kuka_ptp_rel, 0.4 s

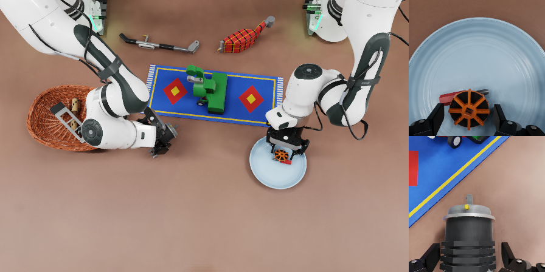R joints 12 39 18 -107 25 137 -119, 489 -148 24, -28 39 -88, 80 60 1, 80. L joints -30 29 10 -128 56 176 -54, 549 282 26, 39 -3 -92, -41 -90 -15, 65. Camera 844 27 1039, -33 -2 -94, -2 100 -2

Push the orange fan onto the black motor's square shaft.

R: PTP_REL {A1 -0.03, A2 0.15, A3 0.02, A4 0.12, A5 -0.04, A6 -0.02, A7 -0.19}
R: GRIP(80.1)
L: PTP_REL {A1 -0.16, A2 0.03, A3 0.05, A4 0.02, A5 -0.26, A6 -0.03, A7 0.16}
L: GRIP(66.0)
